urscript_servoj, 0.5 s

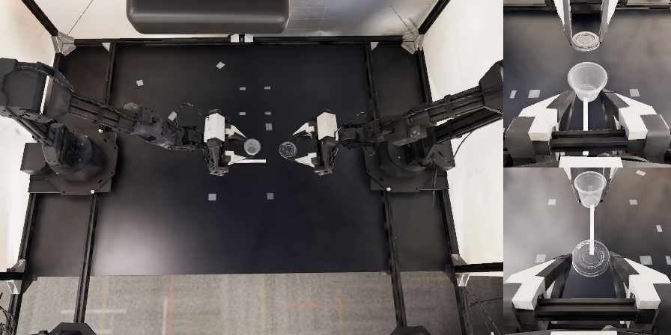R joints -1 -19 71 -3 -22 2, 2 -137 108, -2 87 -50, 100 2 -1, 44. L joints 0 9 41 -1 -22 1, 0 -23 111, 0 -89 -46, -100 0 0, 30. Camera -311 -27 975, 29 0 -96, -1 -100 0
servoj([-0.0190, -0.3373, 1.2387, -0.0523, -0.3759, 0.0352]) # right
rq_move(61) # right
servoj([-0.0086, 0.1491, 0.7119, -0.0249, -0.3884, 0.0221]) # left
rq_move(124) # left

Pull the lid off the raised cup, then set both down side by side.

servoj([-0.0112, 0.0438, 1.3005, -0.0114, -0.7514, -0.0106]) # right
rq_move(255) # right
servoj([-0.0057, 0.1975, 0.7556, -0.0119, -0.4885, 0.0037]) # left
rq_move(255) # left
